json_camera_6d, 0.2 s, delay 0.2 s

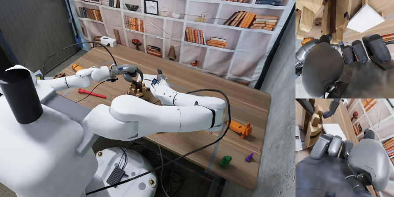R 61 -150 1189, -41 -73 55, -6 -58 -81, 52, tips -67 -133 233, -64 -198 232, -28 -136 138, -7 -141 132, 7 -152 120. L -46 -100 1196, 49 69 54, 41 -73 55, 22, tips -63 150 219, -63 182 219, -32 148 126, -15 158 120, 5 162 111. Camera 965, 0 -68 -73
{"right": {"position": [0.061, -0.150, 1.189], "rotation": [-0.911, 0.362, -0.195, -0.059, -0.584, -0.809], "gripper": 0.052, "thumb": [-0.067, -0.133, 0.233], "index": [-0.064, -0.198, 0.232], "middle": [-0.028, -0.136, 0.138], "ring": [-0.007, -0.141, 0.132], "little": [0.007, -0.152, 0.120]}, "left": {"position": [-0.046, -0.100, 1.196], "rotation": [-0.769, 0.053, 0.636, 0.408, -0.725, 0.554], "gripper": 0.022, "thumb": [-0.063, 0.150, 0.219], "index": [-0.063, 0.182, 0.219], "middle": [-0.032, 0.148, 0.126], "ring": [-0.015, 0.158, 0.120], "little": [0.005, 0.162, 0.111]}}

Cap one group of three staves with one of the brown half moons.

{"right": {"position": [0.085, -0.149, 1.200], "rotation": [-0.825, 0.530, -0.198, -0.161, -0.555, -0.816], "gripper": 0.066, "thumb": [-0.069, -0.128, 0.233], "index": [-0.067, -0.204, 0.232], "middle": [-0.028, -0.136, 0.138], "ring": [-0.007, -0.141, 0.132], "little": [0.007, -0.152, 0.120]}, "left": {"position": [-0.052, -0.122, 1.171], "rotation": [-0.770, 0.054, 0.636, 0.408, -0.725, 0.555], "gripper": 0.025, "thumb": [-0.063, 0.150, 0.219], "index": [-0.062, 0.181, 0.219], "middle": [-0.032, 0.148, 0.126], "ring": [-0.015, 0.158, 0.120], "little": [0.005, 0.162, 0.111]}}
